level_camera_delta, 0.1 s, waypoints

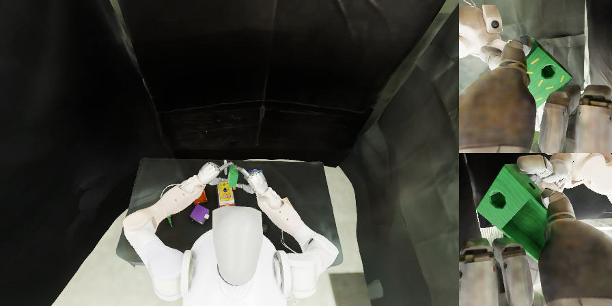R 25 1083 584, -86 18 47, -14 81 -57, 66, tips -55 -60 202, -53 -140 201, -22 -78 97, -3 -80 91, 16 -85 80. L -6 1103 621, 85 39 35, 14 -82 56, 66, tips -53 60 199, -52 141 199, -25 78 97, -3 80 93, 15 86 83. Camera 1352, -1 83 56, 100 1 0

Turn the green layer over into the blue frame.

R501501500500500500456 L500499500500500500509t499498500i500499500
